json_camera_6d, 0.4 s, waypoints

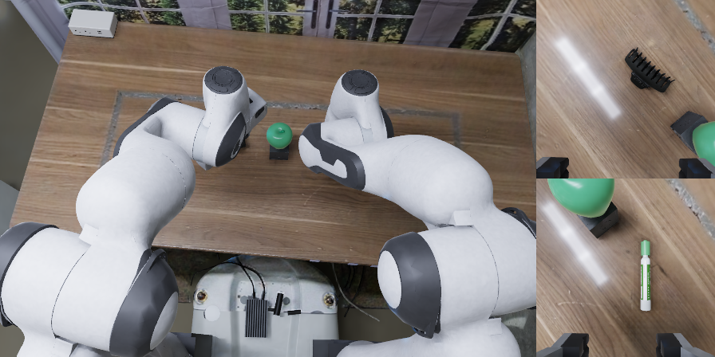R 171 -86 1090, -1 35 94, 66 -70 27, 42. L -84 -80 1044, -1 35 94, 68 -69 26, 69. Camera 1163, 1 -35 -94
{"right": {"position": [0.171, -0.086, 1.090], "rotation": [-0.752, -0.620, 0.223, 0.659, -0.703, 0.269], "gripper": 0.042}, "left": {"position": [-0.084, -0.080, 1.044], "rotation": [-0.734, -0.640, 0.226, 0.679, -0.685, 0.264], "gripper": 0.069}}

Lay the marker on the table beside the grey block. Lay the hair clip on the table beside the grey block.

{"right": {"position": [0.171, -0.085, 1.089], "rotation": [-0.752, -0.620, 0.224, 0.659, -0.702, 0.270], "gripper": 0.044}, "left": {"position": [-0.083, -0.078, 1.042], "rotation": [-0.730, -0.643, 0.232, 0.683, -0.680, 0.265], "gripper": 0.068}}
